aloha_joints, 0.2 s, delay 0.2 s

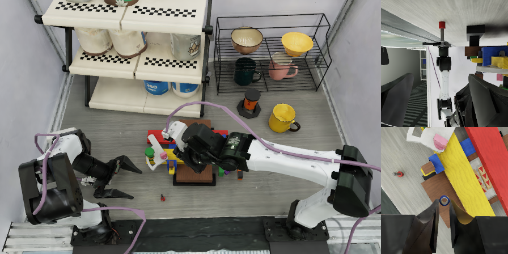R joints 64 84 66 -31 8 2, 180 31 162, 40 55 -74, 85 -52 7, 13. L joints 16 82 40 -74 37 -50, 132 212 98, -17 -68 -71, 97 -25 1, 80. Camera -193 21 953, 53 0 -85, -2 -100 -1
[0.271, 1.435, 0.693, -1.288, 0.647, -0.870, 0.77, 1.119, 1.470, 1.159, -0.541, 0.141, 0.031, 0.13]

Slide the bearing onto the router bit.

[0.271, 1.434, 0.693, -1.288, 0.647, -0.870, 0.77, 1.438, 1.589, 1.162, -0.464, 0.288, 0.195, 0.00]
